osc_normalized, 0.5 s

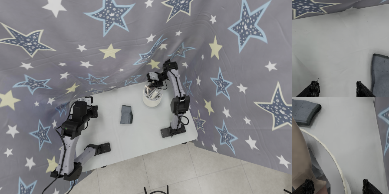R 372 -205 196, -4 75 -66, 100 -3 -9, 43. L 274 195 285, 52 -19 -83, -21 -97 9, 33. Camera 46 -91 1163, 24 -6 -97, -24 -97 0

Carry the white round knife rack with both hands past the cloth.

[0.000, -0.003, -0.001, -0.002, -0.003, -0.001, 0.09, 0.008, -0.441, -0.059, -0.057, -0.059, -0.103, 0.32]
